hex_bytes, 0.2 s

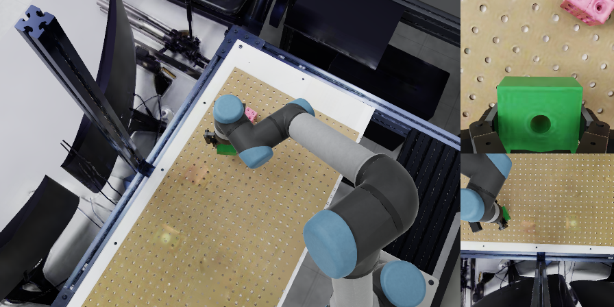R -1 1318 445, -1 100 0, 100 1 -9, 59. Camera 1387, 1 95 30, 100 -1 0

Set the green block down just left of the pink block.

7FB801801800800800C76
